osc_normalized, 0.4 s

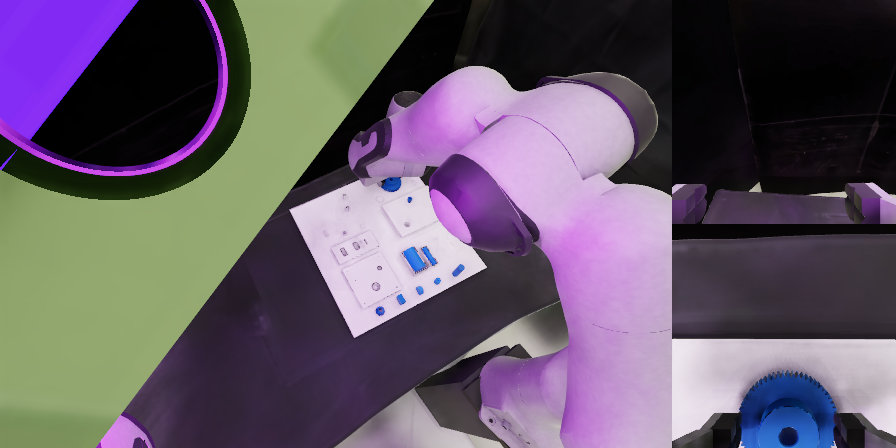R 576 -368 32, 0 0 -100, -12 -99 0, 53. L 463 259 495, 85 2 -53, 1 -100 -2, 78. Camera 197 71 813, 39 -26 -89, -55 -83 0

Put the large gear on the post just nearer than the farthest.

[-0.002, -0.002, 0.016, -0.002, -0.003, 0.001, 0.38, 0.000, 0.000, 0.000, 0.000, 0.000, 0.000, -1.00]
